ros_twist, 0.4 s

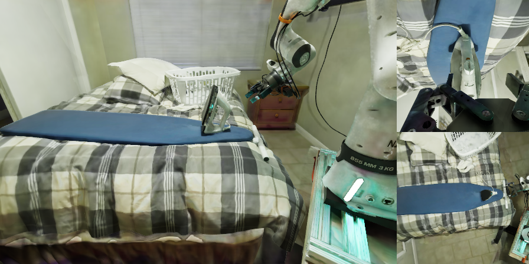R 432 -305 293, 61 46 -64, -58 81 4, 87. Camera 148 587 572, 48 -75 -46, -84 -55 1

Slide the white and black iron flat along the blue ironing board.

twist: {linear: {x: 0.001, y: 0.005, z: -0.010}, angular: {x: 0.01, y: -0.06, z: -0.01}}
gripper: {position: 0.087}
